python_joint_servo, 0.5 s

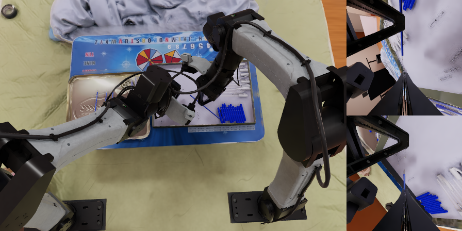R joints 19 116 90 -78 -24 -31, 289 -106 78, -33 31 -89, 65 -61 -45, 1. L joints -43 101 51 10 0 90, 336 -37 72, 57 -52 -64, -46 44 -77, 4. Camera 51 3 715, 30 -4 -95, -5 -100 3
right.servo_j([0.330, 2.028, 1.570, -1.353, -0.410, -0.533])
right.gripper.move(0.001)
left.servo_j([-0.746, 1.756, 0.883, 0.181, -0.001, 1.578])
left.gripper.move(0.004)

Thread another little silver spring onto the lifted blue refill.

right.gripper.move(0.000)
left.servo_j([-0.774, 1.754, 0.892, 0.160, -0.005, 1.552])
left.gripper.move(0.002)
